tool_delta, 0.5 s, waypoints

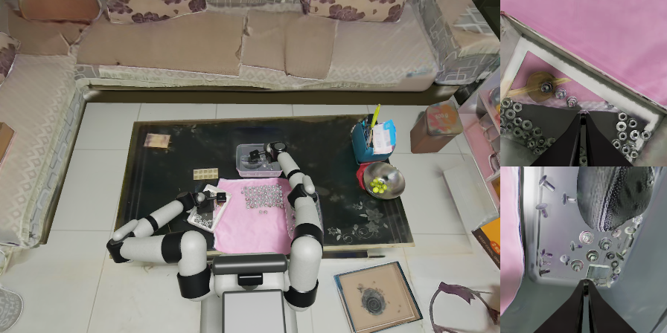R 119 1277 760, -1 99 12, -22 -12 97, 4. L -163 1299 504, 34 94 3, 11 -1 -99, 5. Camera 1345, 1 87 49, 100 -1 0

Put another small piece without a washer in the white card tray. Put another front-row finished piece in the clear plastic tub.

R502496523499499506496 L496498511501500500495
